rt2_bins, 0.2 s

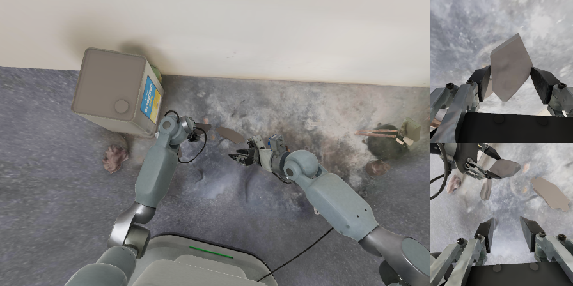R 404 -5 190, 5 66 -75, 61 -62 -50, 39. L 478 168 89, 22 -15 -96, 82 56 10, 53. Camera 280 39 1268, 13 3 -99, 22 -97 0

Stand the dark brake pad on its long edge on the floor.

0 128 128 128 128 128 128 157 121 116 135 129 110 106 223
